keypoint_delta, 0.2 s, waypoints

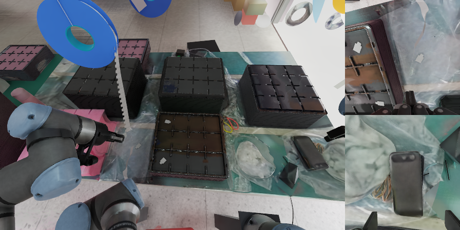R 645 582 234, 0 100 0, -100 0 -7, 87. L -232 526 229, 24 93 26, -94 17 29, 2. Camera 764, -4 84 54, 100 5 0

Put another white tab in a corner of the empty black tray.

R500500500505500500496501499 L514492500500499500492501503
